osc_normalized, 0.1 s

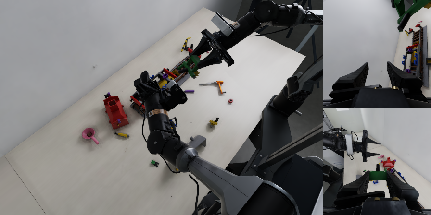R 313 -9 341, 39 79 -46, 87 -48 -8, 44. L 388 135 315, 78 -62 -8, -35 -33 -88, 50. Camera 103 413 797, 34 -40 -85, -76 -65 0

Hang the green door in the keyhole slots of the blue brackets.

[0.000, 0.000, 0.000, 0.000, 0.000, 0.000, 1.00, -0.047, -0.035, 0.001, 0.062, -0.063, -0.062, -0.01]
